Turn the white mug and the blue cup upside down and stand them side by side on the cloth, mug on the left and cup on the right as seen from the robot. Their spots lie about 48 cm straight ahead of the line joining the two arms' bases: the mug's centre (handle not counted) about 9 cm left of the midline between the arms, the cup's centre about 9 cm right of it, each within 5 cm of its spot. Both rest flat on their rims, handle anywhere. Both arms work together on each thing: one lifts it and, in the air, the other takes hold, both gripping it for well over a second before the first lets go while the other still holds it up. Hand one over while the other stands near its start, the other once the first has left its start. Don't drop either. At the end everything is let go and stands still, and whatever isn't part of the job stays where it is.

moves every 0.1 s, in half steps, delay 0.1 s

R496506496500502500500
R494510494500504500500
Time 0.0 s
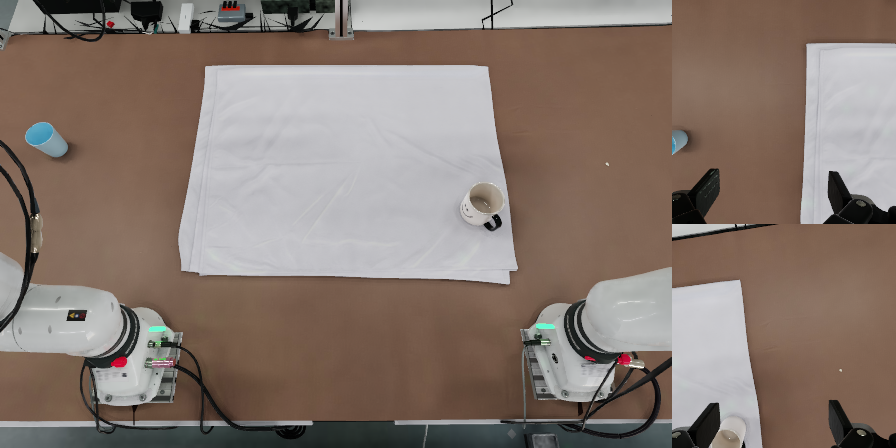C569 R642645424503600506599498488089e636597301 L371654426499600505600501500089e372599304

R476538476500518500500
R461562457500530500500
R435596431498544500500
R420618405498554500500
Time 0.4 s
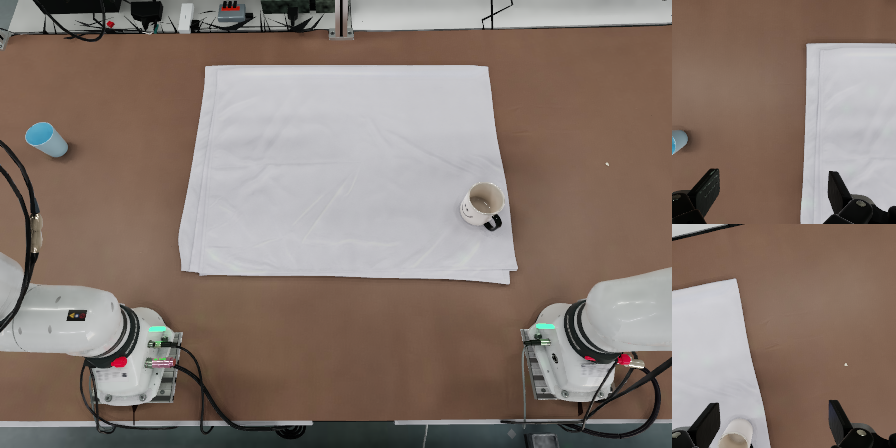C569 R638654422503600504597498476089e635596298 L371654426499600505600501500089e372599304

R414630389498560500460
R414634379500562498460
R418634377500564498460
R420634379500564498476
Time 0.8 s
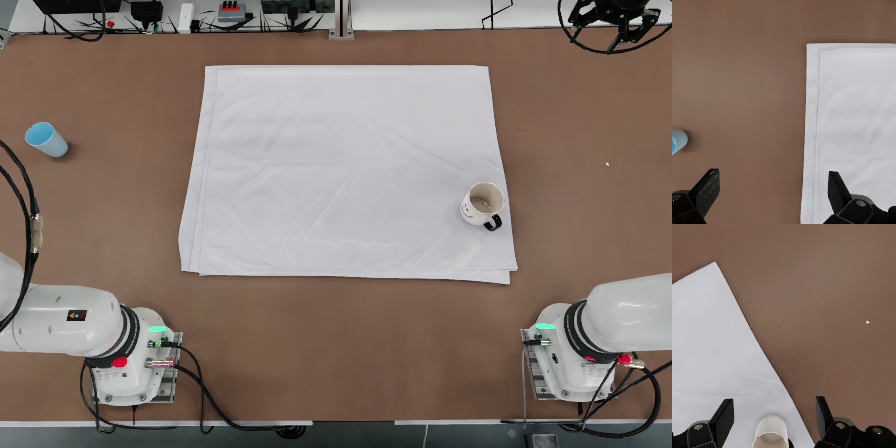C569 R623678406504600499582496444051e633594288 L371654426499600505600501500089e372599304

R420632383500564500492
R418632387500566500500
R416632389502566502500
R416630391502566502500
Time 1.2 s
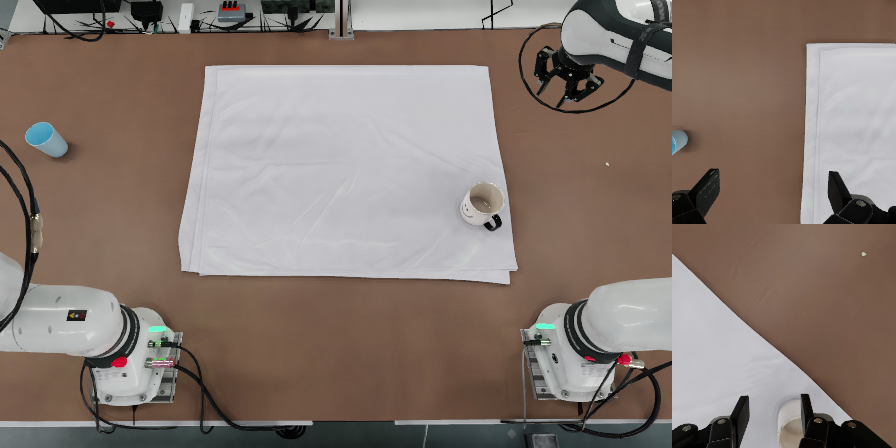C569 R612697393505600496562494422047e631593282 L371654426499600505600501500089e372599304

R416628391502566502500
R418628391500566502500
R424618399500562504500
R428610409500558504500
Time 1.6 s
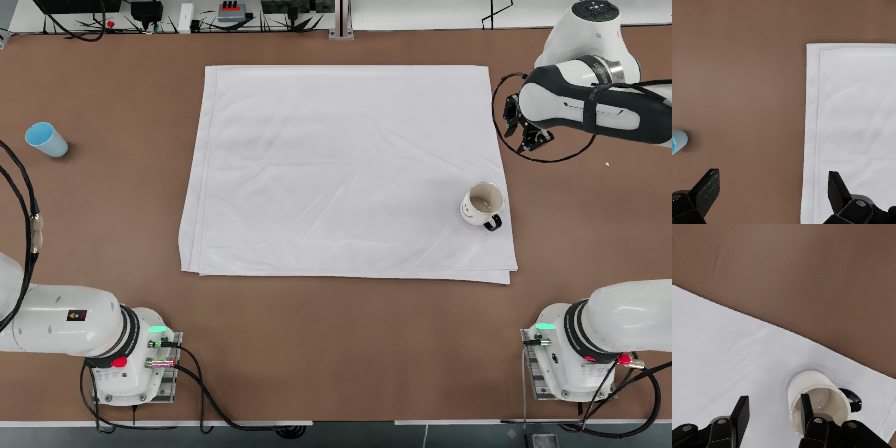C569 R598720376503600494530493405047e628593281 L371654426499600505600501500089e372599304

R445582433500546502500
R459558455500534502500
R474530478500520504500
R482512492502512504500
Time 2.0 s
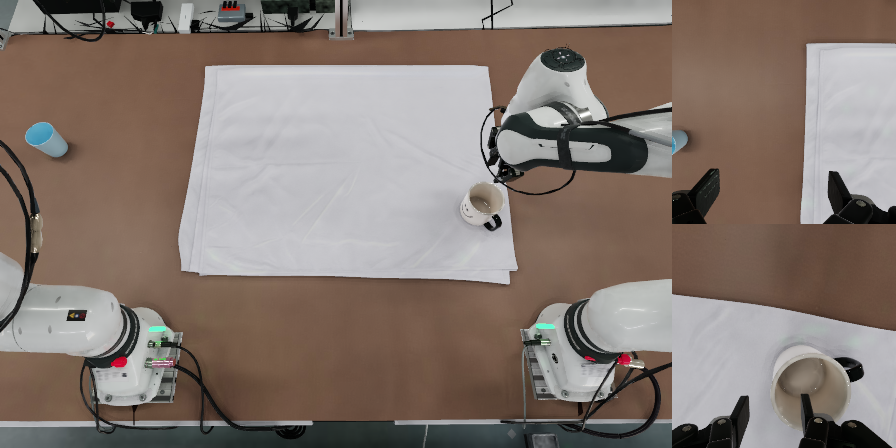C569 R593729369502600493515493401047e627594282 L371654426499600505600501500089e372599304

R488504498502508504500
R488500498502506502500
R490500496
R490500496
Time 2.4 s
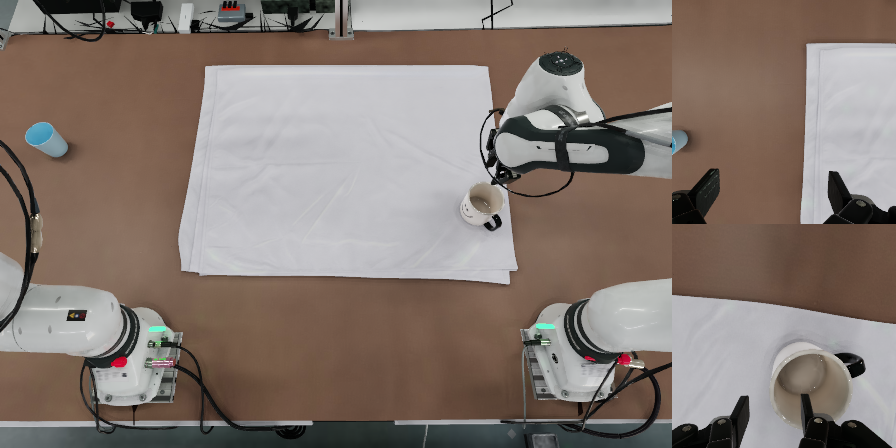C569 R593729369501600494513493401047e627594282 L371654426499600505600501500089e372599304

R490502496
R494500496
R496500496
hold
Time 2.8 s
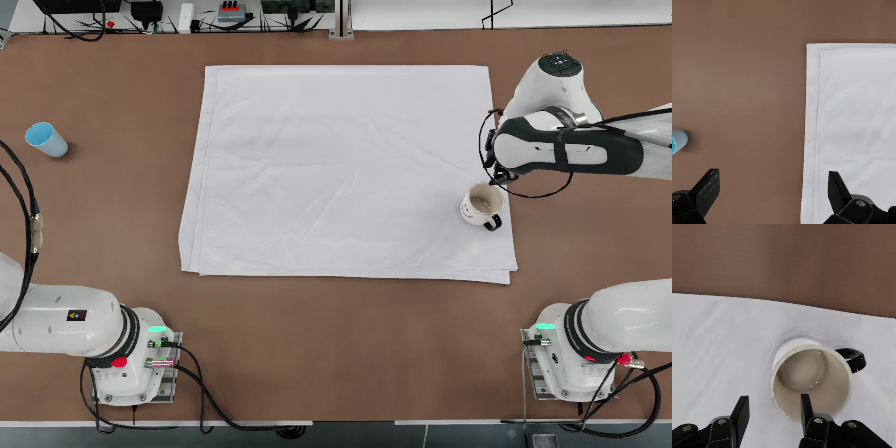C569 R592730369501600494512494401047e627594282 L371654426499600505600501500089e372599304

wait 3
R500504502
R500510502
R498540504
R496568508
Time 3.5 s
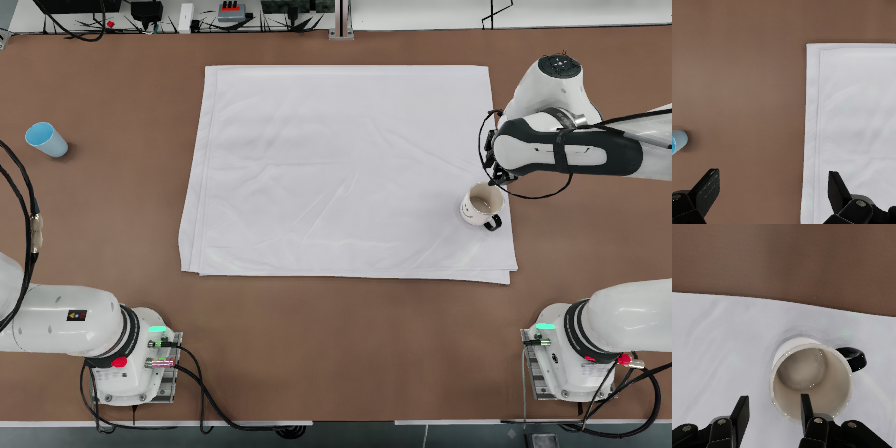C569 R591731369500600495512495401047e627594284 L371654426499600505600501500089e372599304

R496592506
R498604506
R502588506
R504564508
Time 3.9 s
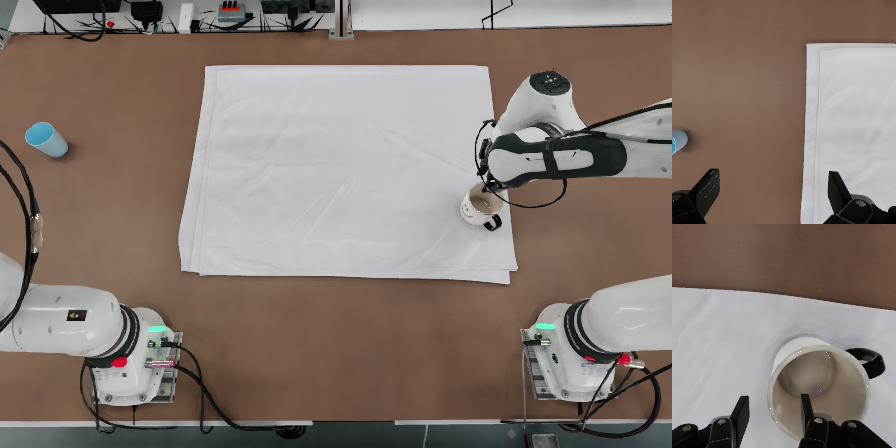C569 R590743368499600495511495401047e626595291 L371654426499600505600501500089e372599304

R506536510
R508514514
R510502516
R510500516
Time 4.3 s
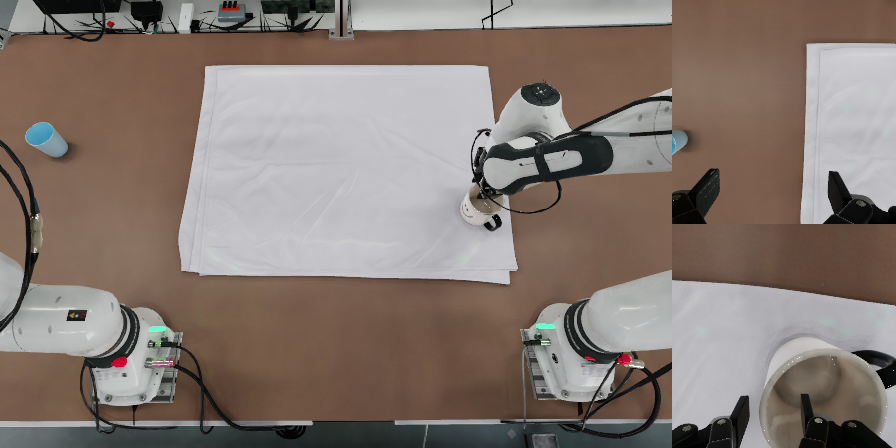C569 R590747367499600494511494401047e625596297 L371654426499600505600501500089e372599304

R510500516
R510500514
R510502512500498498460
R508504508498498498460
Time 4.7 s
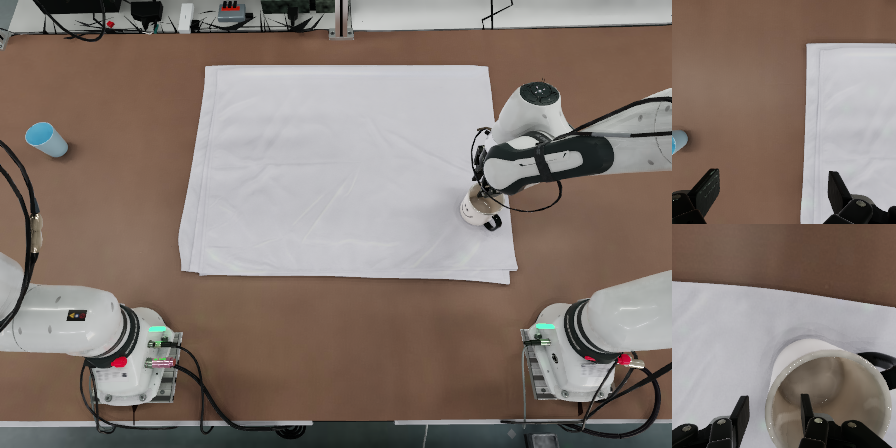C569 R590746369500600495512495401036e625597297 L371654426499600505600501500089e372599304

R506504504498498498460
R504504500496500500472
R500504498496500500488
R500502498498500500492
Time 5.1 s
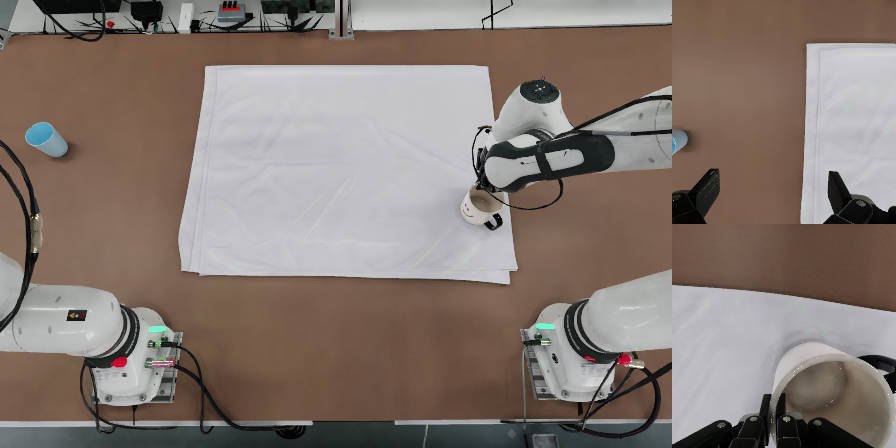C569 R591747370501600494512494401008e626597298 L371654426499600505600501500089e372599304

R500502498498500500492
R500502498500500500492
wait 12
R500496498
R500492498
R498464500
R498436504
R488394516
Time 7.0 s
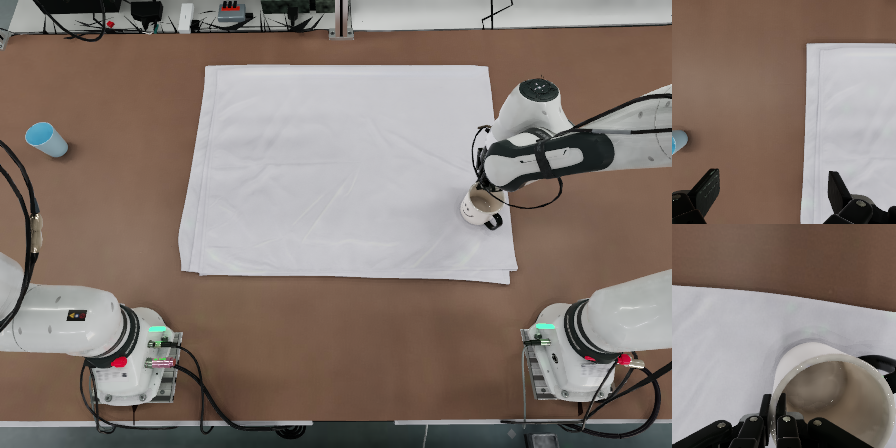C569 R591746369501600493512493401008e626596297 L371654426499600505600501500089e372599304

R476356530
R457344541508496506492 L502502500
R443348545512492510492 L504502500
R431378543520480518492 L530512494496496490500
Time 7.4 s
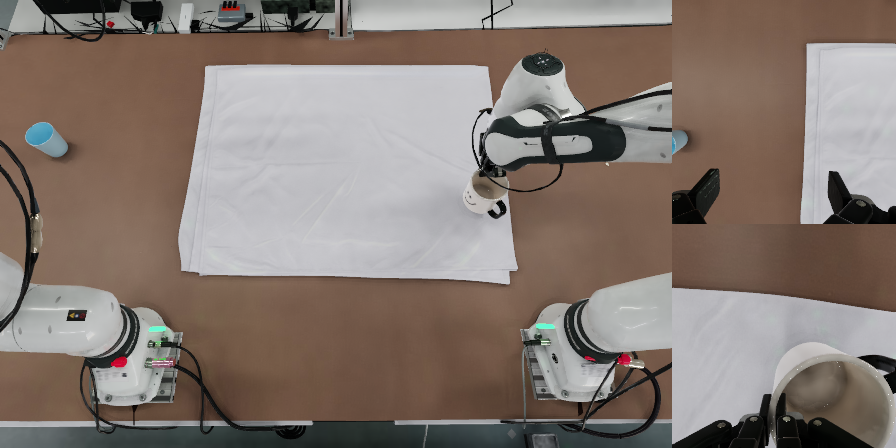C569 R587729377501600496514496401008e626595290 L371654426500600505600500500089e372599304

R425406541528470524492 L554524491492492482500
R421426539535460533492 L602544484485486468469
R421434541543456537492 L636560476479480458469
R425434541549452539492 L660570473475476452470
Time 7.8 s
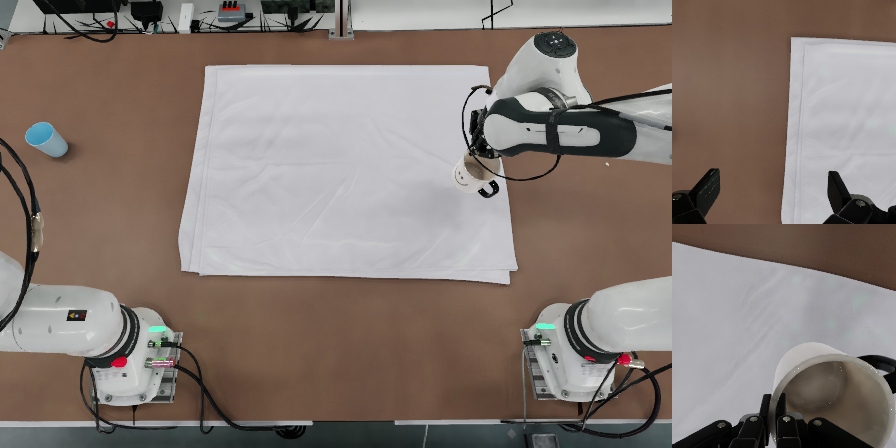C569 R577722384487599507529511405008e626594286 L382659425513599500599487506071e372600305

R433432539551452539492 L671576471473476448487
R435428539553452539492 L673574469473474446500
R441426535549458535492 L672574473475474446500
R454432527540468527492 L618550480483480464500
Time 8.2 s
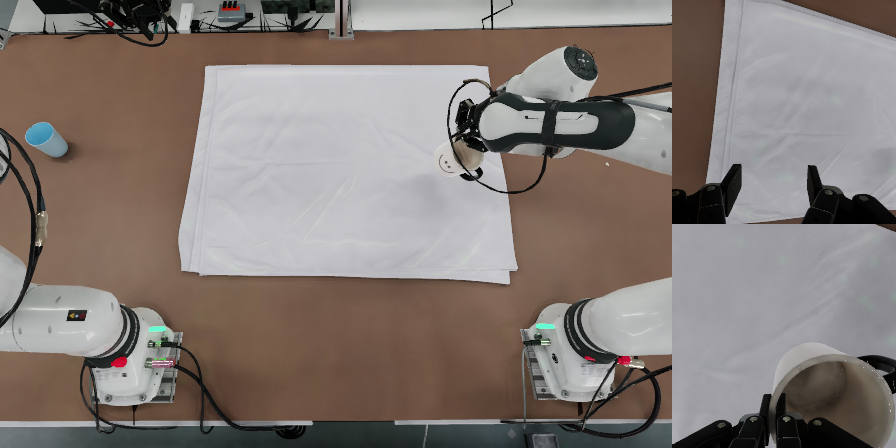C569 R566717391462589524547541422008e626594285 L411672420544589489589460522058e373601308

R454436521538470527492 L618550480483480464500
R458442517532476523492 L580524487488484476500
R450438521536472527492 L604534484485480468500
R454440521532478523492 L578522487488484476500
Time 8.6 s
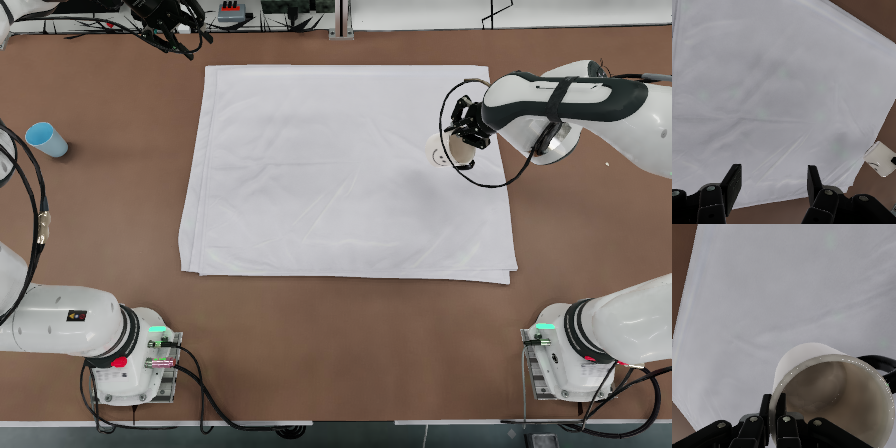C569 R562714392450581530552556436008e626594285 L425679417558580486579448532058e374602309

R446436519536472527492 L606538484485482468500
R450442515528476522492 L578528489488486476500
R440438513533470531492 L606542486485482468500
R432432513539464537492 L632552482481478460500
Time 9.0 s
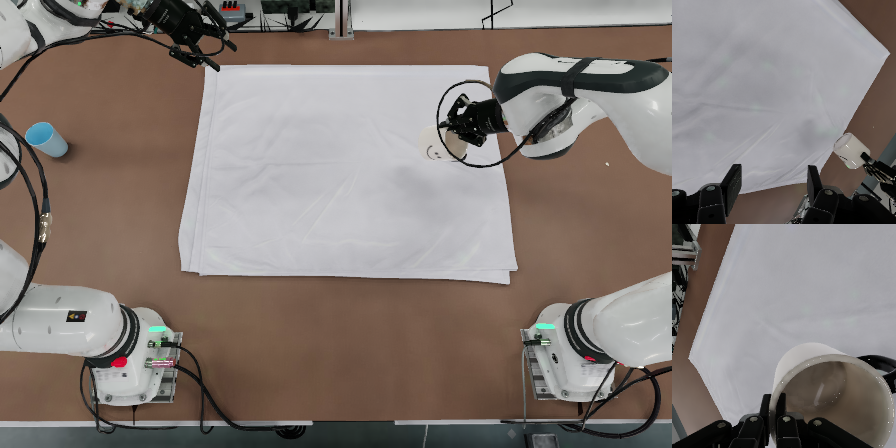C569 R557710392437571532553570452008e627594286 L440684415571569485567440543058e376604312

R422426513547456541492 L658564477477476450500
R422422515551454543492 L670576473477476448500
R422420517553456545492 L670582473477476446500
R424418519555456547492 L668580477477474446500
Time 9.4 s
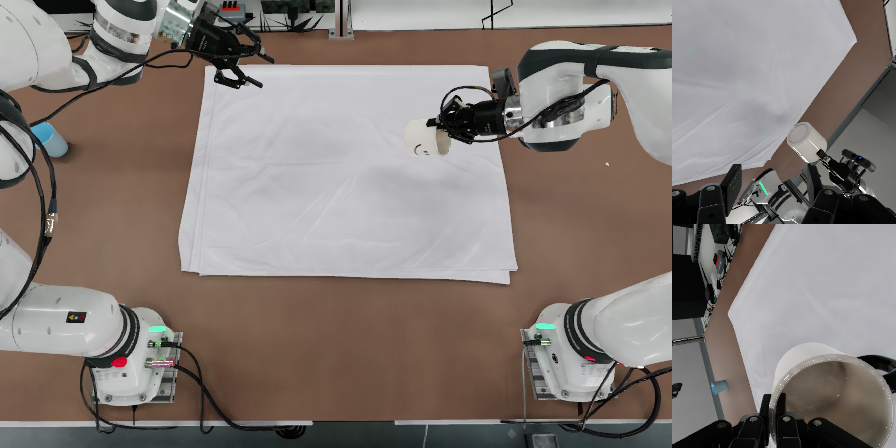C569 R548705391419553527548585478008e627595289 L463693411587547487545432558058e378607316

R426420521555456547492 L666576479477474446500
R428420523555458547492 L664574481479474448500
R428420525555458547492 L662572483479474448500
R430422527551460545492 L642564486483478456500
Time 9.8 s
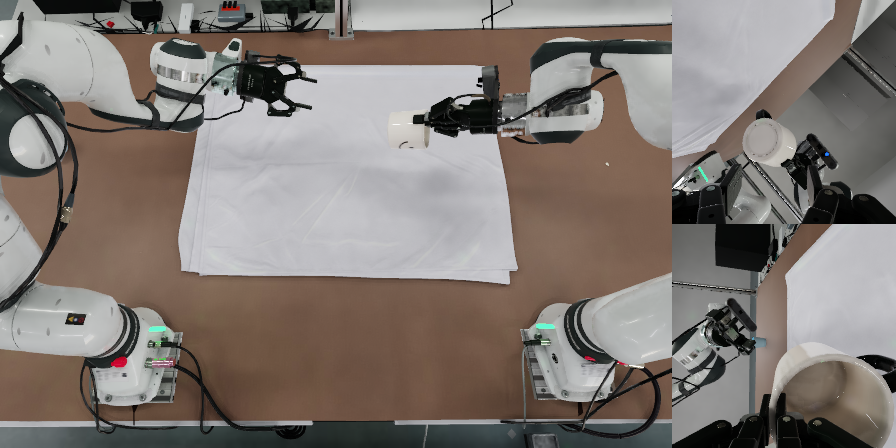C569 R538699389405529514530595510008e625597298 L488705406598518495516432571058e383616326

R432426525549462543492 L620554494485482462500
R446436523539470533492 L580532507490486474500
R458444517534476527492 L550510519496490482500
R474450516524486518492 L524494522502494488500
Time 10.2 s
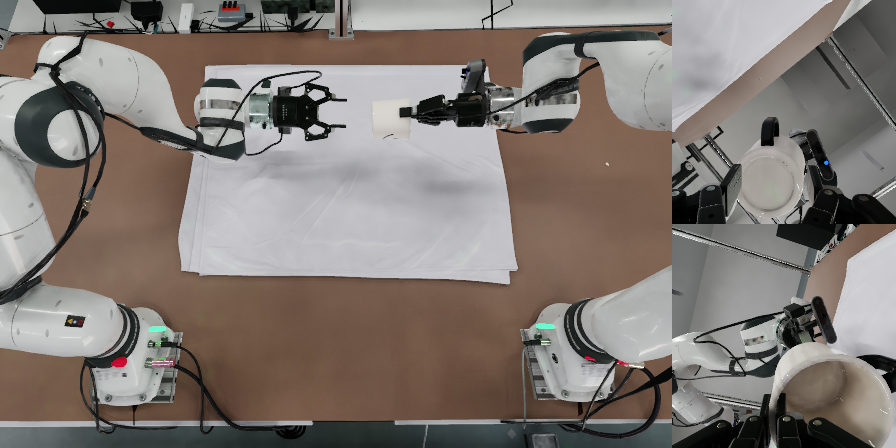C569 R530695391401511501511595530008e623601309 L503714403600504501501437578058e387625334

R486450512518492512492 L512484518504496492500
R492450508514496510492 L508480514504496494500
R496450506512498508492 L508482510504496494500
R496450504512498508492 L508486506504496494500
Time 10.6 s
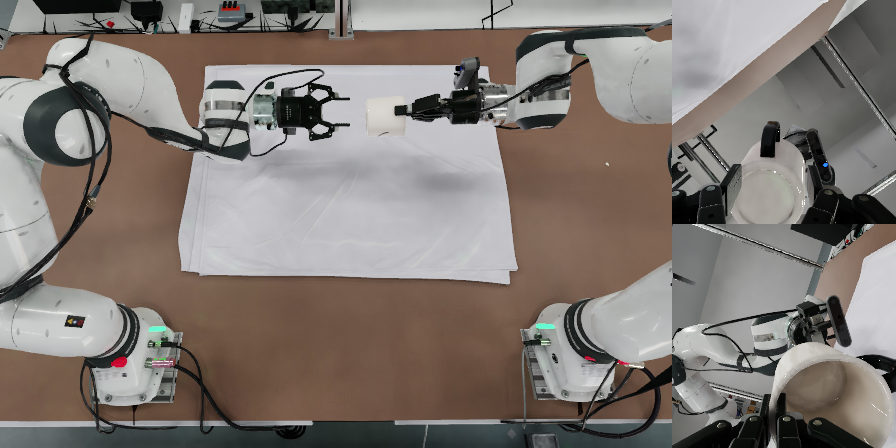C569 R529695392400509499509594533008e622603313 L504714404600502502500437578058e387627335

R496450504510498508492 L508486506504498496500
R498456504508498506492 L506490504
R500466500506500504492 L504492504
R502480498 L502496502
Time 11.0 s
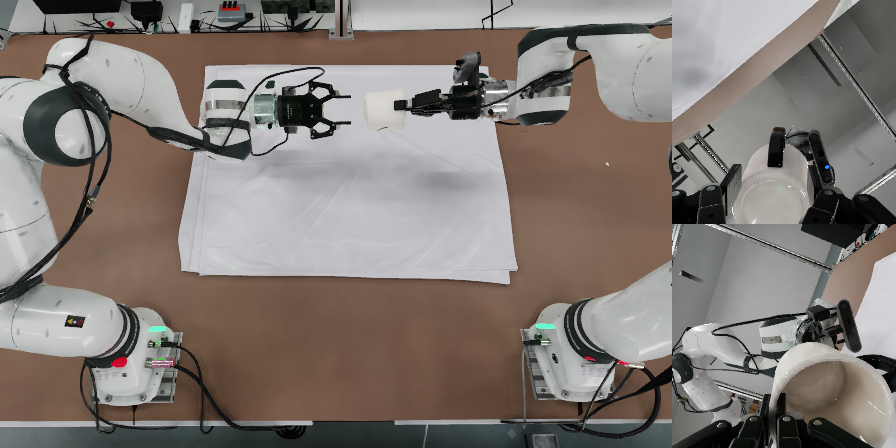C569 R528690393400506498505593537008e622603312 L505712405600501503498436577058e388627335

R502490494
R502500494
R502506494
R502508494
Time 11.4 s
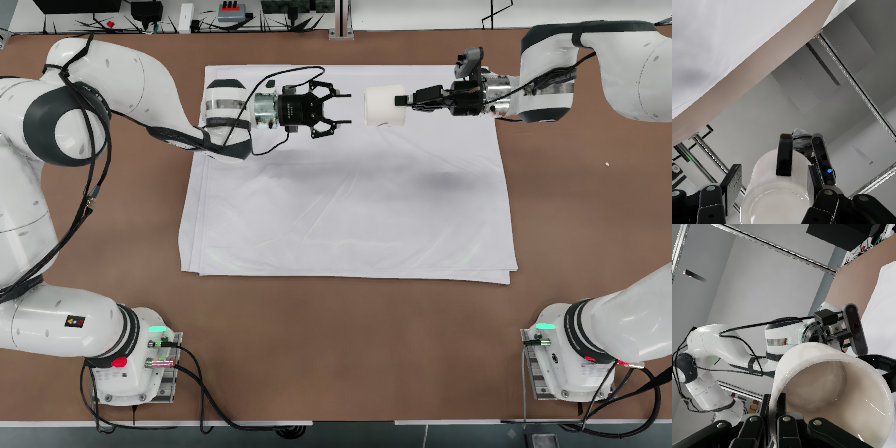C569 R528689393400506498505592538008e622602311 L505712405600501503498436577058e388627335

R502504496
hold
hold
R500496502
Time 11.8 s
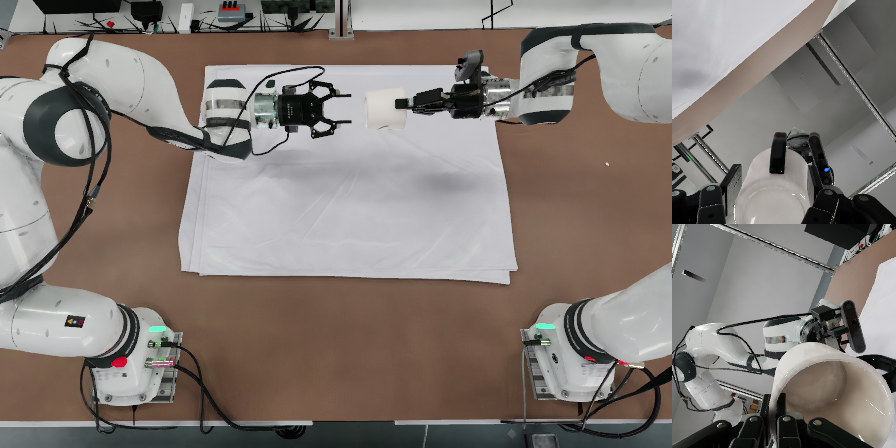C569 R528689392400506498505593538008e622602311 L505712405600501503498436577058e388627335

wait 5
L504498500
L508498500502500498500
L534496503506500498500
L556494505510498498500
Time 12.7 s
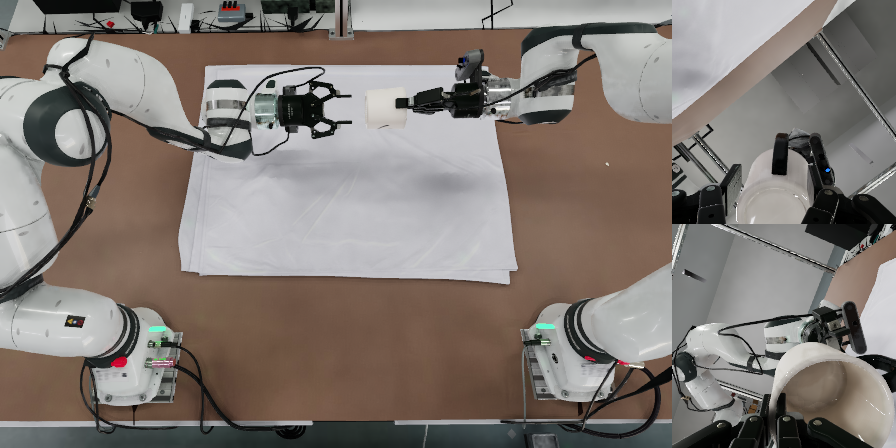C569 R528689392400506498505592538008e622602311 L506712405600500503498435576058e388627336

L586496507508498500500
L606502510
L608506512
L602508514
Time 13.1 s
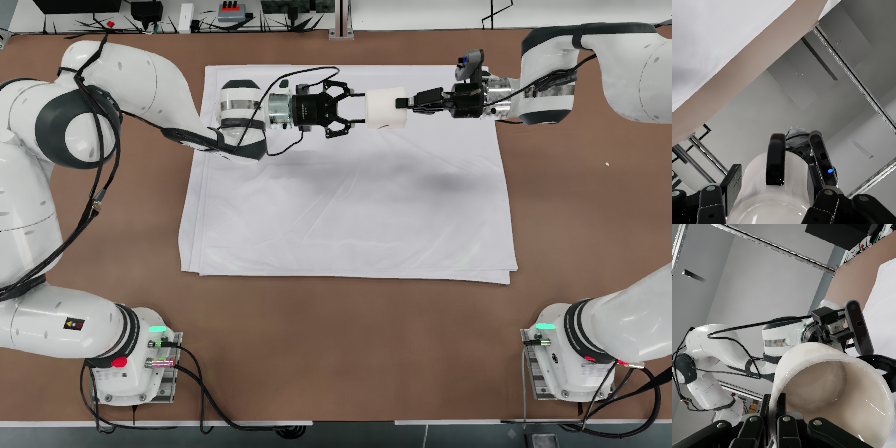C569 R528689392400506498505592538008e622602311 L518710404600499503497433574058e393630336

L574510515
L548510517
L524508518
L512506516
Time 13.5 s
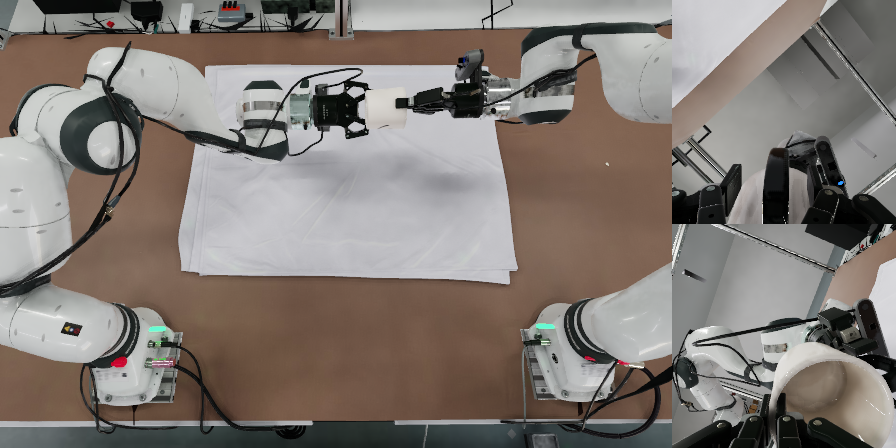C569 R528689392400506498505592538008e622602311 L527711405600498503497432573058e397634337

L508504512
L506504510
L506504508
L508502506
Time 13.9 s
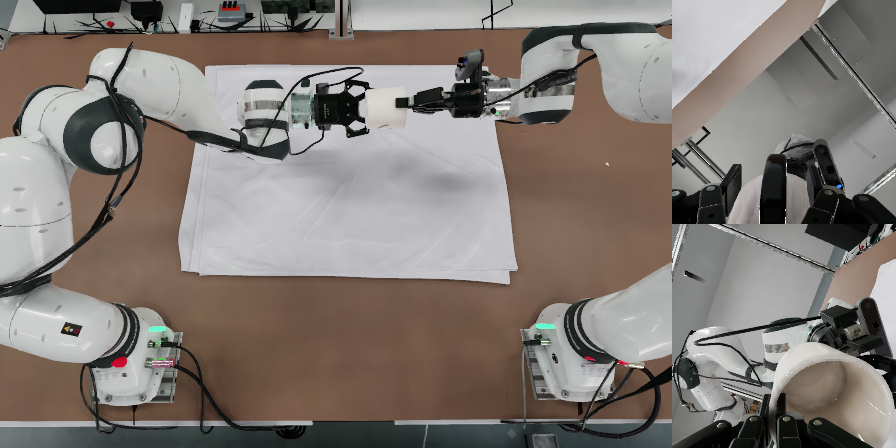C569 R528689392400506498505593538008e622602311 L527711406600499504497432573058e398635338

L508502502
L506502500
L502502500498502500460
L500502500498500500460
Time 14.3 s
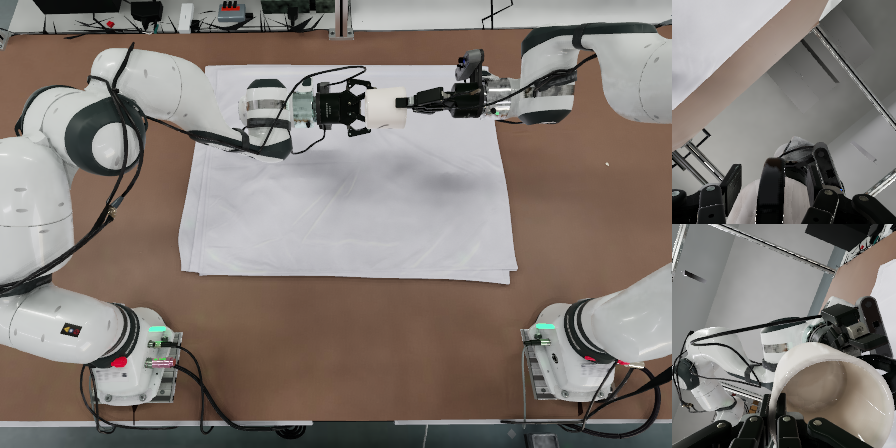C569 R528689392400506498505593538008e622602311 L528711406600500504497433574058e398635337

L498502500500500500460
L498502500500500500460
L498500500500500500477
L498500500500502500482
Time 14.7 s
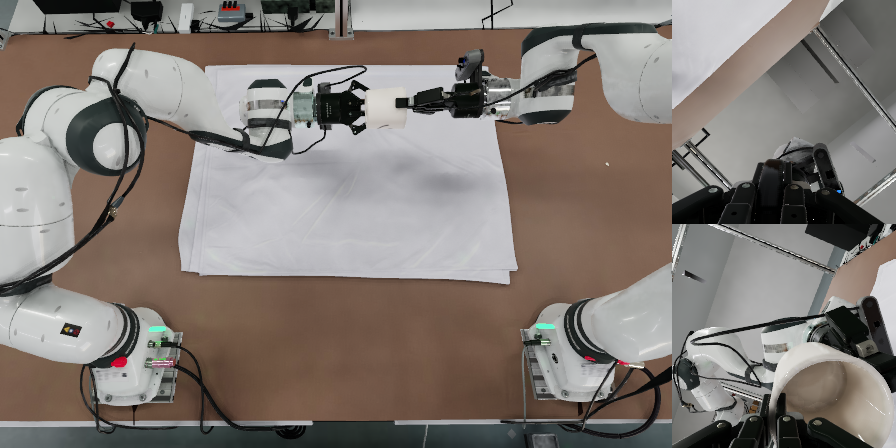C569 R528689392400506499505593537008e622602311 L528711406600500504497433574017e399635338

L498500500500502500484
L498500498500502500484
L498500498500502500484
hold
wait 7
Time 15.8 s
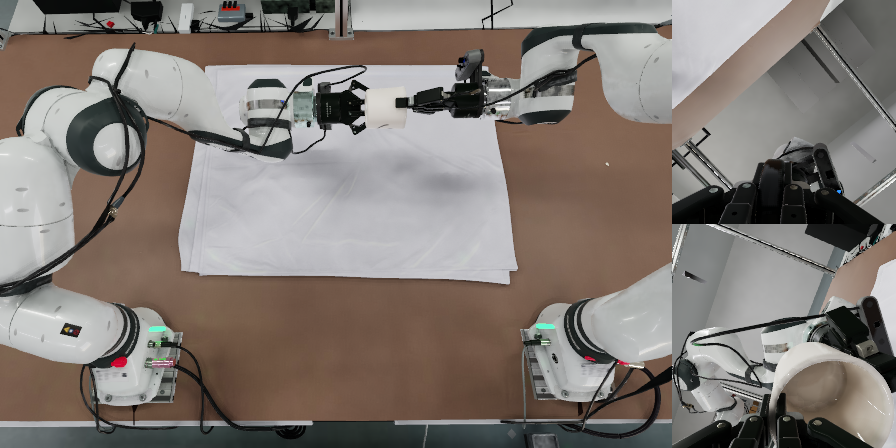C569 R528689392400506499505593537008e622602311 L528711406600500503497433574017e399635338

hold
hold
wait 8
R500502502500500500540 L498500500
R500502502500500500540
